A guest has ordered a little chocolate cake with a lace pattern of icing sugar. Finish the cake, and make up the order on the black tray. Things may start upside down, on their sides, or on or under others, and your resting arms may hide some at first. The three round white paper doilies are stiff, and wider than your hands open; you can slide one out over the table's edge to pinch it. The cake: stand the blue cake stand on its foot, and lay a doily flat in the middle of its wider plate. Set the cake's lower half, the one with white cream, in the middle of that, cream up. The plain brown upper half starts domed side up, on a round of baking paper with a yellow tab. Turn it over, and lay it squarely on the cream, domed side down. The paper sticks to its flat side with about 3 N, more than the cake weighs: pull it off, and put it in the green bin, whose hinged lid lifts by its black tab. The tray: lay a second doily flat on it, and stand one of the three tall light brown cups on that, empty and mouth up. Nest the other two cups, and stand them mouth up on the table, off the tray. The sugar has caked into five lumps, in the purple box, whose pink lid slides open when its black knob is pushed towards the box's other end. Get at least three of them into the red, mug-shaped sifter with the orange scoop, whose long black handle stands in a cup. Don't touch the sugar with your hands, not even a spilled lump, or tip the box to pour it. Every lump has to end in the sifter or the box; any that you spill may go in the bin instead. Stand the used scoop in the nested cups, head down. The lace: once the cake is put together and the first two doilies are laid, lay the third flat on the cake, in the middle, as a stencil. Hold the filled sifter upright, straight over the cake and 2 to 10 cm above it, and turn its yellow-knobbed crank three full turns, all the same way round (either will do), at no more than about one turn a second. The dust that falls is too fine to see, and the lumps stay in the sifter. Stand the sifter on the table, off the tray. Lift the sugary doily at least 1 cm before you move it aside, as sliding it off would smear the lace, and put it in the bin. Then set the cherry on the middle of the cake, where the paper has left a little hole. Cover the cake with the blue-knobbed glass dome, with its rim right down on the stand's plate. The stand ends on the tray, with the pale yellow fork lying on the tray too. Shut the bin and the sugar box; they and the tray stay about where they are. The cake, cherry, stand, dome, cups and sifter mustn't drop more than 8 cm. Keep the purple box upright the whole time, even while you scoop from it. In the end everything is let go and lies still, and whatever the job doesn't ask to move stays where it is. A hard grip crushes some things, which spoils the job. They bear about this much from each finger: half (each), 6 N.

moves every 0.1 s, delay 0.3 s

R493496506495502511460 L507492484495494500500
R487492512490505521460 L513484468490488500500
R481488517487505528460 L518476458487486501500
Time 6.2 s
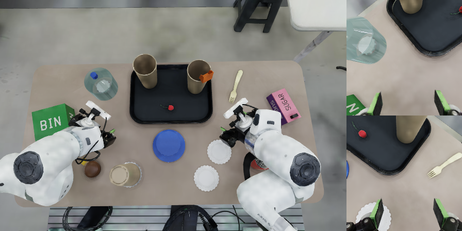C575 R548687295479585549579485560086e599581172 L433692292514587546584514447087e392580165

R480486518487505528461 L516477460487486501500
R481485513488504527471 L516482464487487501500
R482485511489504526481 L517481465488487500500
R483482507489505526490 L516480463489487500500
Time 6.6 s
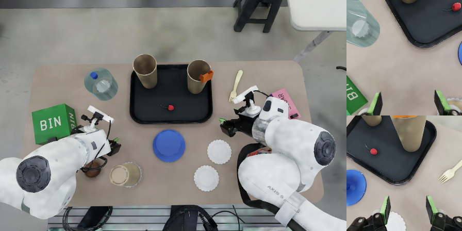C575 R542682300452580537582525551051e604581178 L440684276506594532593506463087e391582155

R483480504488506527500 L515481463488488500500
R486480496488506527500 L517480461487487501500
R489481492490505526500 L518478461487486501500
R493483484489506526500 L517480463489487501500
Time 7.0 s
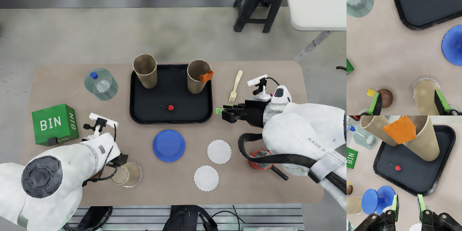C575 R535675302428562530569563536036e606582181 L447677261502599516598501481087e391583148

R495481481488506528500 L515483466490488500500
R499484478489506527500 L508491482494494500500
R500486479490506526500 L503496495
R500489479489506524500
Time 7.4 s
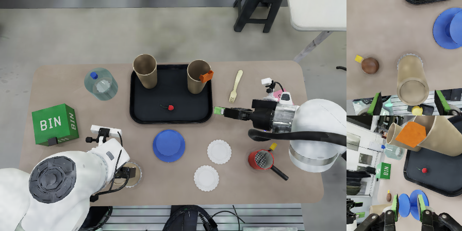C575 R532667296411535528541590517036e612583180 L453669247500600501600500498087e391584146

R501489480490505524500
R501494489495503513500
R500498496499501504500
R498498502
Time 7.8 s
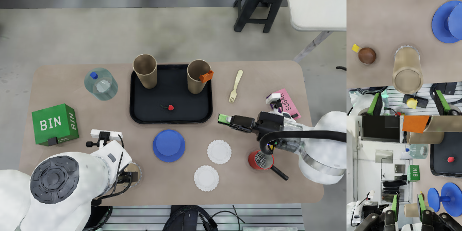C575 R533663288406509532510600500036e618584177 L453669247499600500600501499087e391584146

R498499500
hold
hold
hold
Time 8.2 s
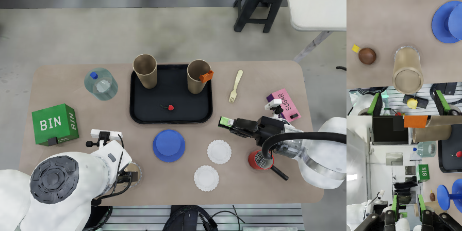C575 R533662288406508532508600500036e619584177 L453669247499600500600501498087e391584146

hold
L500515500
L500529500500499499500
L501534500
L502527500
L503520499
L502522499
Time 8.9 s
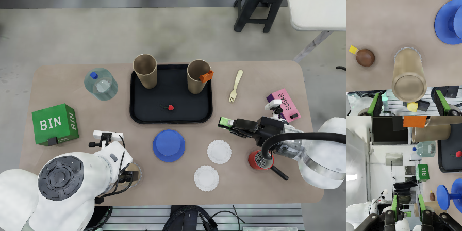C575 R533663288406508532508600500036e619584177 L453678247500600500600500499087e392583148

L502514499
L502504499
L502497499
L501498498
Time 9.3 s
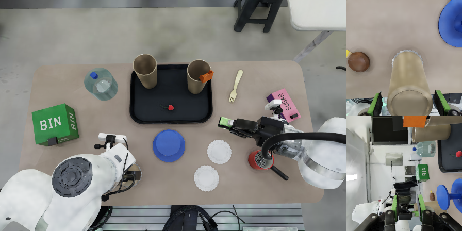C575 R533663288406508532508600500036e619584177 L453686247500600500600500499087e393583150

hold
hold
hold
L500500500500500500460
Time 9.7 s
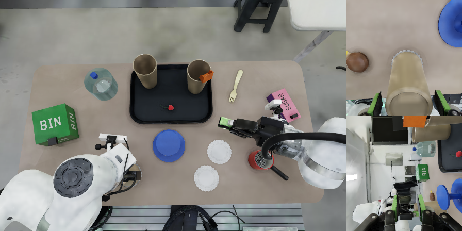C575 R533663288406508532508600500036e619584177 L453686247500600500600500499087e393583150

L500500500500500500460
L500500500500500500460
L500500500500500500460
L500482500500500500460
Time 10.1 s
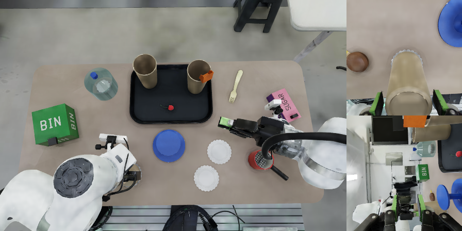C575 R533663288406508532508600500036e619584177 L453686247500600500600500499074e393583150

L500465501500500499460
L509459510499500489460
L517469519499501480490
L522481527499501474490
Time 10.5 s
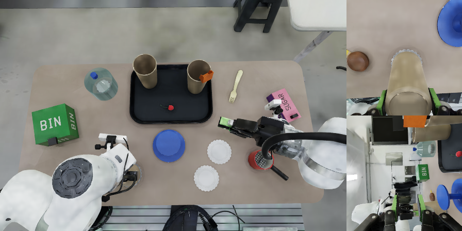C575 R533663288406508532508600500036e619584177 L454679247501600501600499500069e391583149

L525480528499501472490
L527479527499501472490
L525482529499500473490
L528486530500500473490
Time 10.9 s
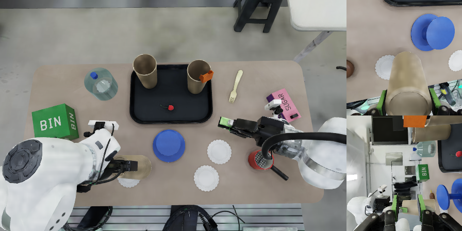C575 R533663288406508532508600500036e619584177 L463666257539592499592461499069e388582152

L529488532500500471490
L528495533500500472490
L528499532500501473490
L528507532500500473490
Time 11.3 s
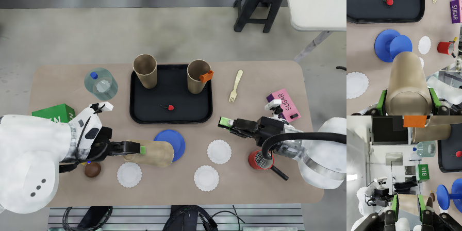C575 R533663288406508532508600500036e619584177 L474660269572569499569428500069e387581164

L527513533500500471490
L523522530500500472490
L522524527500500472490
L518525524500500474490
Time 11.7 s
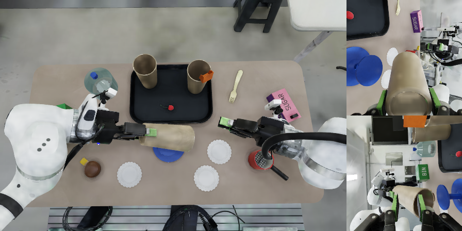C575 R533663288406508532508600500036e619584177 L484662280591540499541409500069e393581181

L515527522501499475490
L507516513501500486490
L502505505500500496490
L499493501
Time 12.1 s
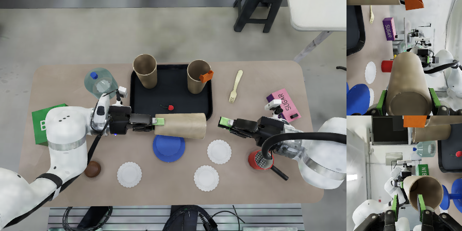C575 R533663288406508532508600500036e619584177 L492674290600501499501400501069e404587202

L498498500
L499506499
L499503500
hold
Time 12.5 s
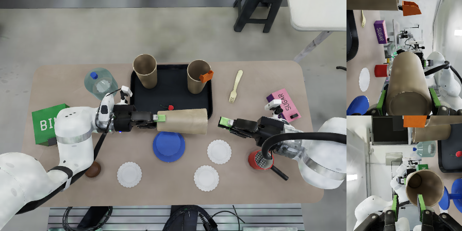C575 R533663288406508532508600500036e619584177 L493674290600500498500400501069e407590208

hold
hold
hold
R485502504
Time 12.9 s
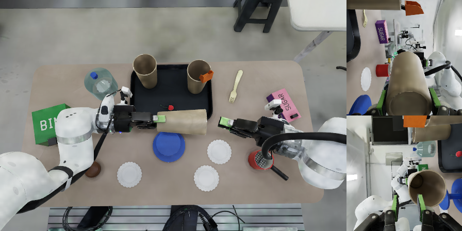C575 R532662288406508532508600500036e617583179 L493674290600500498500400501069e407590208

R470505508
R465506512
R472505512
R490499507
R499499502
hold
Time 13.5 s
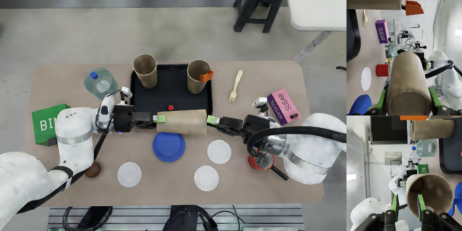C575 R521664291406509532509600499036e611583183 L493674290600500498500400501069e407590208

hold
hold
hold
R500500500500501500464
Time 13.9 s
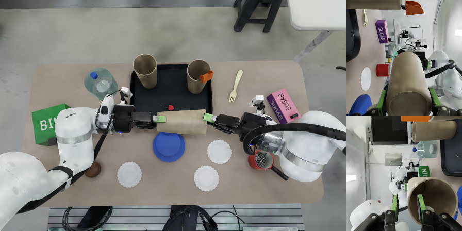C575 R521664291406508532509600500036e610582183 L493674290600500498500400501069e407590208

R500500500500501500464
R499500500500500499466
R500500500500500499476
R500500501500500500486
R500499501500500501495
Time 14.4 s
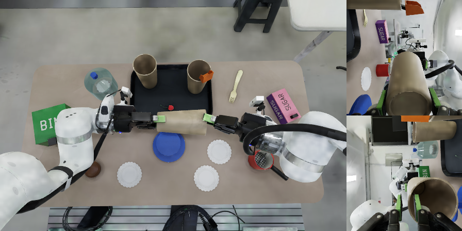C575 R521664291406509533509600500010e610582183 L493674290600500498500400501069e407590208

hold
hold
hold
hold
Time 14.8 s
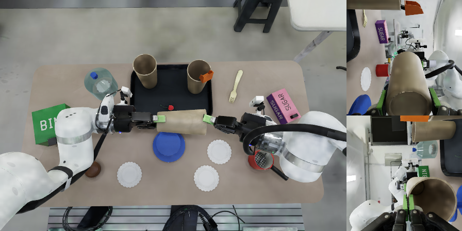C575 R521664291406509533509600499005e609582183 L493674290600500498500400500069e407590208

L500501500500500500518
L500501500500500500518
L500501500500500500518
L500499501501500500511
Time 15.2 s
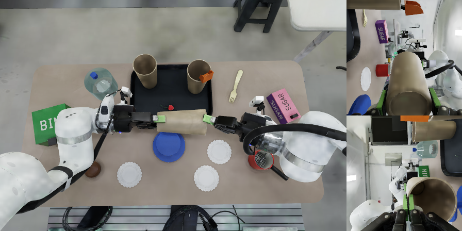C575 R521664291406508532508600500004e609582183 L493674290600500498500400501072e407590208

R518502499499500498496 L485498501
R537501500 L470498501
R550495511501499491496 L462498500
R547492519501498484496 L468498499
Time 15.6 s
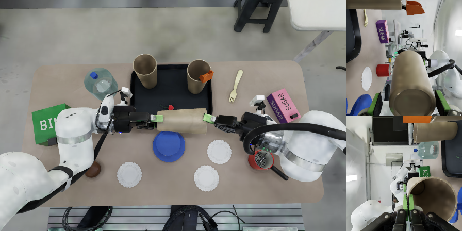C575 R525665292406510533510600500004e612583182 L489674291600500499500400500087e405590208

R544494532500497475496 L486499498
R546495536501497473496 L496500499
R553501537500497473496 L502499499
R552503537500498474496
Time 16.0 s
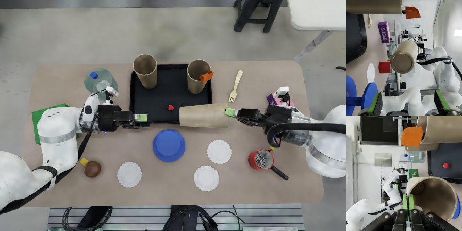C575 R545662302411532532535594503004e613583180 L478674291600500499500400500087e403589208

R551505538500497473496
R552505538501497473496
R549506535500498475496
R544505531500498478496
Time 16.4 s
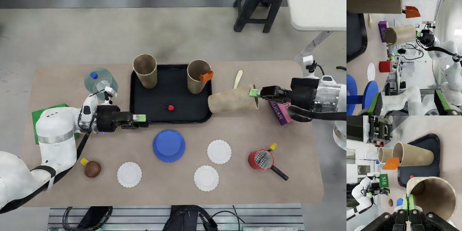C575 R564663316425559530564577506004e607583185 L479674290600500498500400500087e402589208

R544507531501498477496
R549508535501498476496
R549509535501498476496
R547509534501498476496
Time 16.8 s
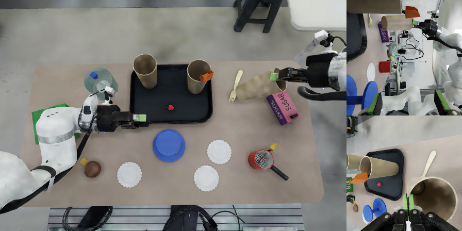C575 R586666332453583529588546511004e596585198 L479674290600500498500400500087e402589208

R548510535501498475496
R552511538502498474496
R545511534501498477496
R536508527501499481496
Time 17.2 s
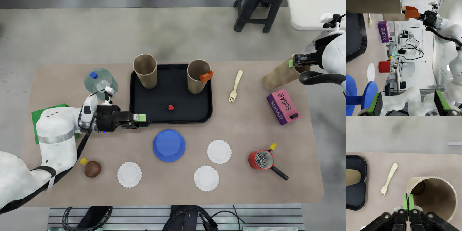C575 R607671346484594530598512514004e587592211 L479674291600500498500400500087e402589208

R517501513501500491496
R507499504
R501498499
hold
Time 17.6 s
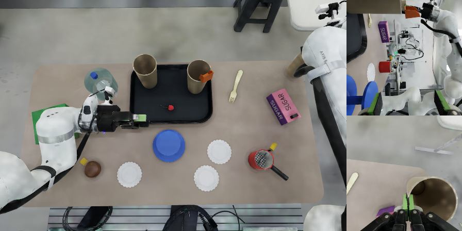C575 R618674355504595532598491515004e583597220 L479674291600500498500400500087e402589208

hold
hold
hold
hold
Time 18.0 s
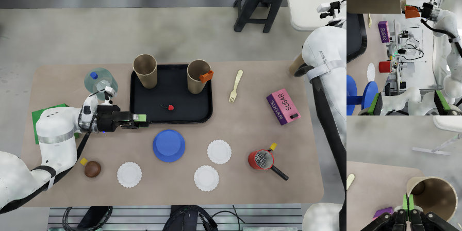C575 R618674355504595532598491516004e583598220 L479674291600500498500400500087e402589208

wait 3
R500510501501500500496
R499521501503500499496
R499522501
R499515501
R500503501
R501503500
R500503500
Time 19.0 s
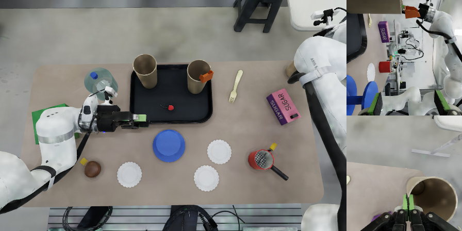C575 R618680355504594535598490515004e582598220 L479674291600500498500400500087e402589208

R500503500
R500503500
R500503500
R500503500
R500503500
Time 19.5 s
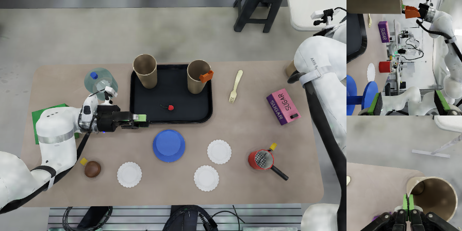C575 R618680355504594535598490515004e582598221 L479674291600500498500400500087e402589208

R500503500
R500503500
R500503500
R500503500
R500503500
R500503500499500500520
R500503500499500500520
R500503500500500500519
R500497502501500500510
R500479498
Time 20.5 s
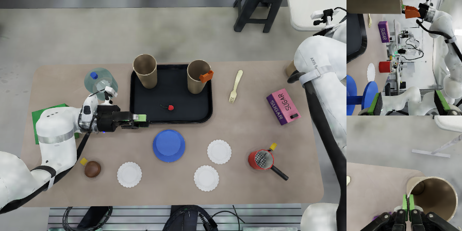C575 R618682355505594534598490515019e582598221 L479674291600500498500400500087e402589208

R500463496
R499469475496497500500
R498490454492495500500
R499512441491495500500
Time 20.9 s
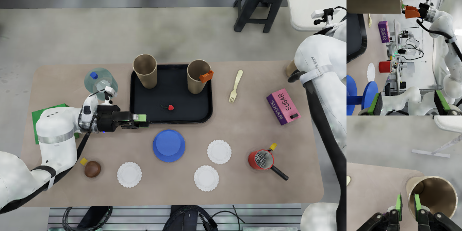C575 R618674356504594535598490516025e584596218 L479674291600500498500400500087e402589208

R498515440491495500500
R499520441491495500500
R499523443491495500500
R499524450492495500500
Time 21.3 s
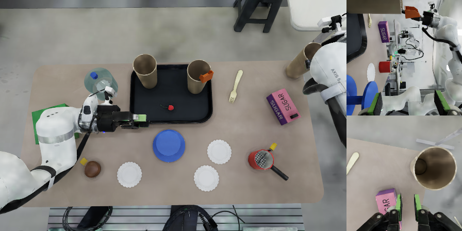C575 R618674335501597523597493524025e590588206 L479674291600500498500400500087e402589208

R499524454493495500500
R499524458493496499500
R498525459493496499500
R498522464494496500500
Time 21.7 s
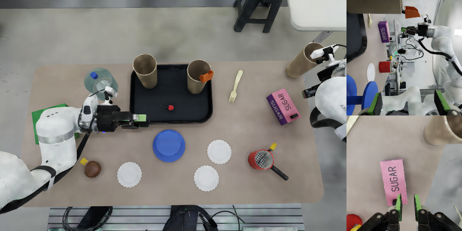C575 R618684313499599510595497532025e600584194 L479674291600500498500400500087e402589208

R500520469495496500500
R500511483497498500500
R499504495
R500498502
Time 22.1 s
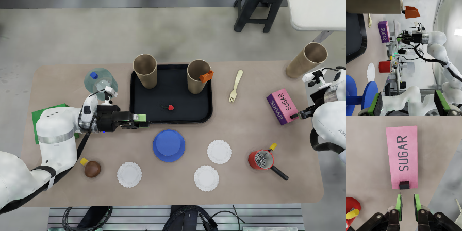C575 R617693298499600501592500538025e606583188 L479674291600500498500400500087e402589208

hold
hold
hold
hold
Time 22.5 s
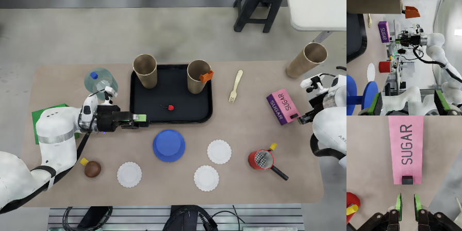C575 R617694297499600500592501538025e607583187 L479674291600500498500400500087e402589208

R500514500500500500476
R500527500500500500476
R497527507501500500478
R494516514501500500488
R489502525
R488500532
